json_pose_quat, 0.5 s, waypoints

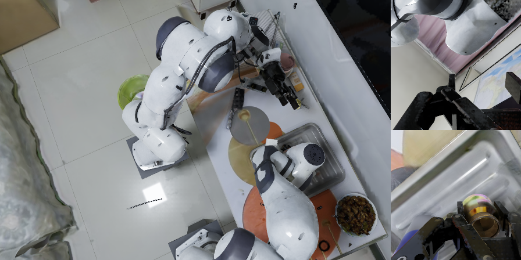R 413 -37 83, 0 1 -100, 60 80 1, 43. L 461 136 350, -14 -94 32, 71 -32 -63, 65. Camera 53 30 1194, 9 19 -98, 91 -42 0
{"right": {"position": [0.413, -0.037, 0.083], "rotation": [0.003, -0.314, -0.949, -0.007], "gripper": 0.043}, "left": {"position": [0.461, 0.136, 0.350], "rotation": [0.276, 0.280, 0.514, -0.763], "gripper": 0.065}}

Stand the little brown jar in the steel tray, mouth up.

{"right": {"position": [0.414, -0.038, 0.070], "rotation": [0.002, -0.314, -0.949, 0.000], "gripper": 0.003}}
